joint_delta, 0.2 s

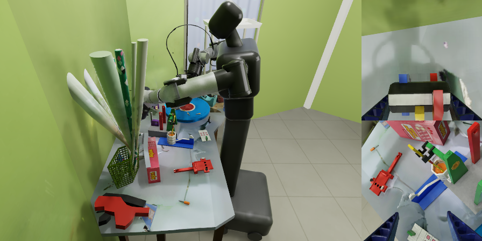R joints -37 -67 40 -142 -73 51 -62, 253 -16 240, 16 73 -66, 72 -54 -43, 59. L joints -79 33 -89 -54 64 45 29, 578 143 64, 50 2 -87, 4 -100 0, 66. Camera 58 1124 886, 17 -81 -57, -98 -20 0

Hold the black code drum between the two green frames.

R500500500500500500500501 L498502502497501501499459
